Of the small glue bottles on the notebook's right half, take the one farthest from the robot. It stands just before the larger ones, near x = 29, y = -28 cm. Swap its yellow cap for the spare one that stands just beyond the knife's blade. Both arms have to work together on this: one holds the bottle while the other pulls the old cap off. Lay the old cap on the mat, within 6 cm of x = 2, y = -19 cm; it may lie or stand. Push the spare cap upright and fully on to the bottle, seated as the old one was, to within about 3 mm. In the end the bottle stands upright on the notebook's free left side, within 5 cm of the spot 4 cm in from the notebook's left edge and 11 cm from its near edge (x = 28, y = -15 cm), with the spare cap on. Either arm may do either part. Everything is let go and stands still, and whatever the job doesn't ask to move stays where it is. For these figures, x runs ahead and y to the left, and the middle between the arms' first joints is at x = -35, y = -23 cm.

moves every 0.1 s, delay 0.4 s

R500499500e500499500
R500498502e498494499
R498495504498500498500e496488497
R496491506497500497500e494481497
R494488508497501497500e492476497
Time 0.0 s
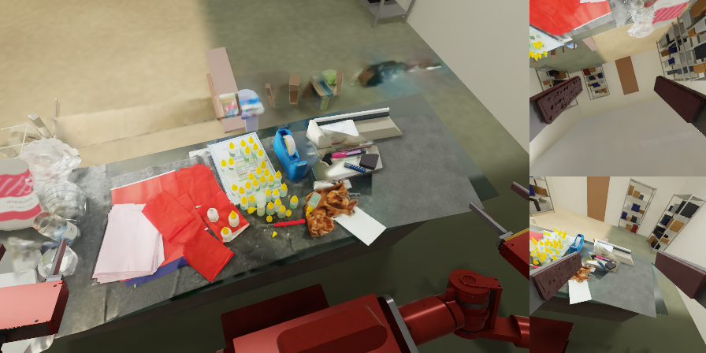C559 R626639317475535590590473535094e692658247 L381636288473534590405474482094e355654205

R491485511497500497500e490471498
R488483515496499496500e487466501
R485482520495499495500e483461504
R480481524495499494500e479457508
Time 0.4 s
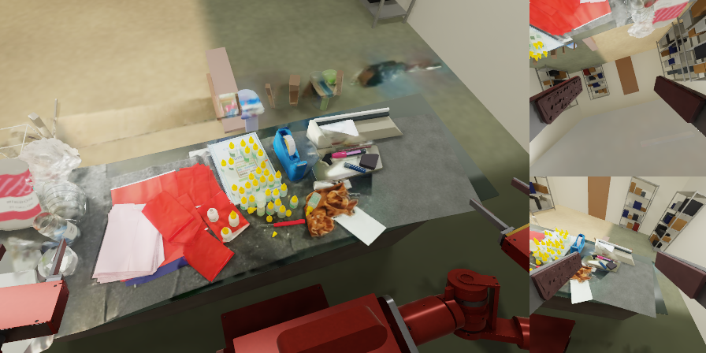C559 R625636319475538589589473536094e691654247 L381636288473534590405474482094e355654205

R475481529495499494500e476455514
R469483535495498494500e472454521
R463487540495496493500e468455527
R457492544494495492500e463457534
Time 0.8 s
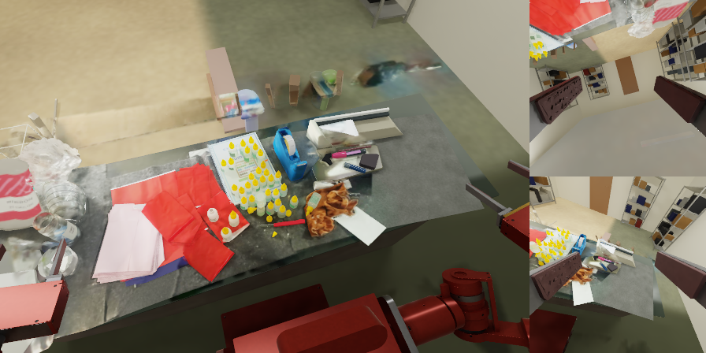C559 R620628324475543587588472539094e686640247 L381636288473534590405474482094e355654205

R451498548493494492500e459460542
R445506552493493493500e456466548
R441516553493493494500e453473553
R437525553492492494500e450481557
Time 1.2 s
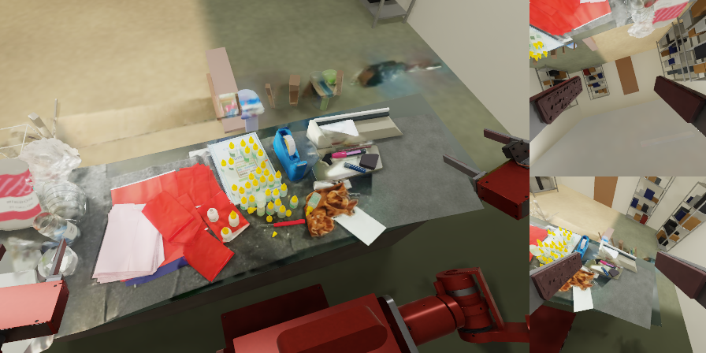C559 R604619341475551582583467546094e672619257 L381636288473534590405474482094e355654205

R433534553492491494500e448489560
R431544550491490495500e447499561
R430553545491490496500e447508561
R431561540491491497500e448517558
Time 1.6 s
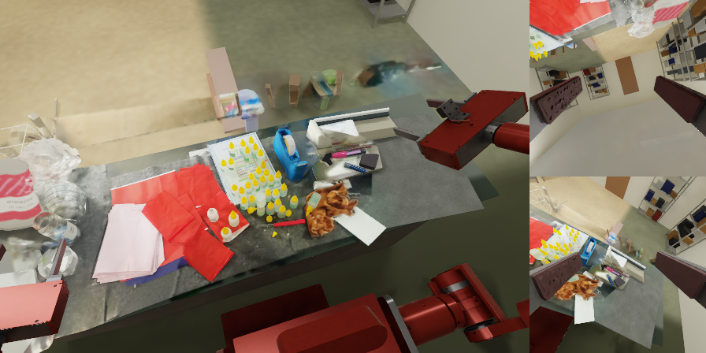C559 R580621362471561574575466557094e653607277 L381636288473534590405474482094e355654205

R432567533490491498500e449525555
R435571526490491499500e451531550
R439574520490491500500e454536544
R444574513490492500500e458539538
